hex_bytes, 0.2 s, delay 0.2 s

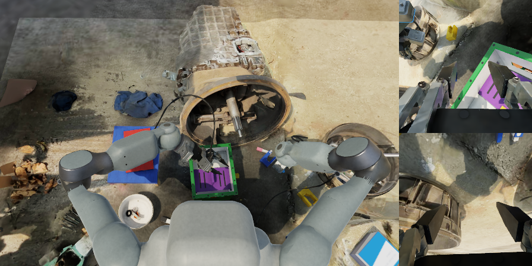R 448 1407 474, 40 86 32, -67 3 74, 72. L 91 1293 360, 75 61 -27, -62 49 -62, 45. Camera 1583, -1 93 38, 100 1 0

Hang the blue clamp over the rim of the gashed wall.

9398EE8387BD7F779848A8008008008008008008DA
